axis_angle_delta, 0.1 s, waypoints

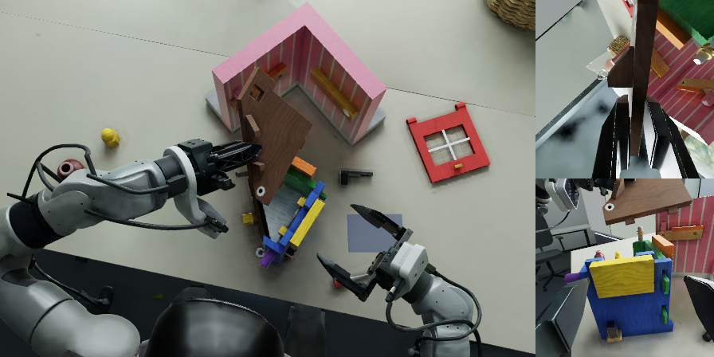R 221 -105 148, 41 91 6, 91 -40 -10, 82. L 290 33 238, 58 -70 -42, 26 65 -72, 10. Camera 77 -32 936, 25 5 -97, 20 -98 0

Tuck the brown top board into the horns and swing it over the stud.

right position: -1.0 0.8 -3.0; rotation: -0.76 -0.57 0.33 6.3; gripper: 8.2
left position: -1.4 0.3 -1.0; rotation: -0.84 0.50 -0.20 8.0; gripper: 0.0
